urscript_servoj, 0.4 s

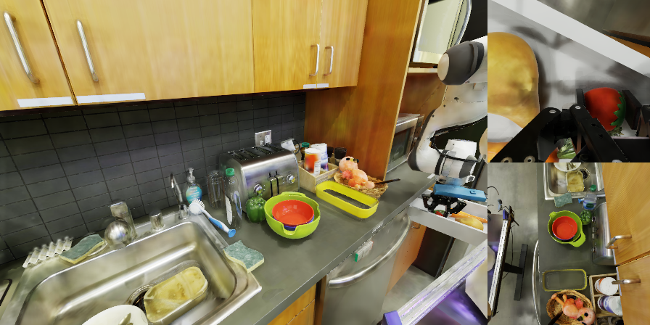R joints -46 49 -11 -116 28 162 -22, 280 -479 57, 0 0 -100, 85 53 0, 40. Camera -16 584 630, 85 -39 -35, -44 -90 -6
servoj([-0.7964, 0.8507, -0.1869, -2.0189, 0.4837, 2.8339, -0.3838])
rq_move(136)

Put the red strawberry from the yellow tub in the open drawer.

servoj([-0.8059, 0.8475, -0.1764, -2.0220, 0.4892, 2.8347, -0.4002])
rq_move(79)
